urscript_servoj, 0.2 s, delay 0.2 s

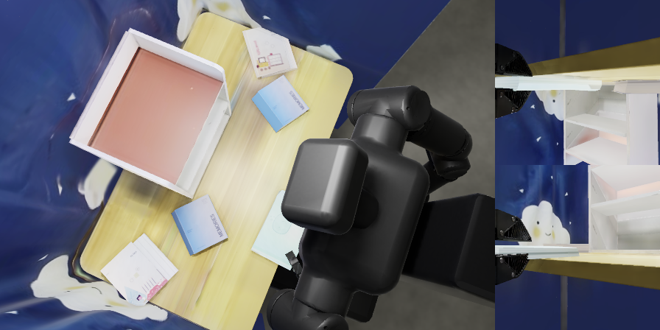R joints 49 -9 31 -68 -82 -17 73, 14 -44 9, 87 50 0, 0 0 -100, 16. L joints 50 23 -21 -73 79 -2 -74, 15 126 9, 78 -63 -1, 1 0 100, 16. Camera 169 116 1287, 7 -16 -98, -92 -39 0
servoj([0.8565, -0.1620, 0.5344, -1.1917, -1.4340, -0.2978, 1.2707]) # right
rq_move(217) # right
servoj([0.8668, 0.4027, -0.3669, -1.2735, 1.3733, -0.0281, -1.2832]) # left
rq_move(217) # left

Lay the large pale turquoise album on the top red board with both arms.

servoj([0.9816, -0.2382, 0.5409, -1.4329, -1.4129, -0.3118, 1.1649]) # right
rq_move(250) # right
servoj([1.0071, 0.4667, -0.3336, -1.5075, 1.3918, -0.0323, -1.1867]) # left
rq_move(251) # left
